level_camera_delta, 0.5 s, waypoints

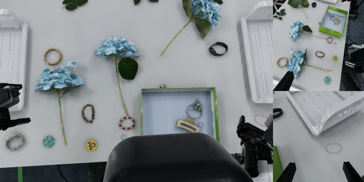R 407 948 51, 33 71 62, 88 1 -47, 86. L -313 731 99, 67 72 18, 33 -7 -94, 88. Camera 1055, 0 98 18, 100 0 0

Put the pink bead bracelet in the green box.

R563540500500500500501
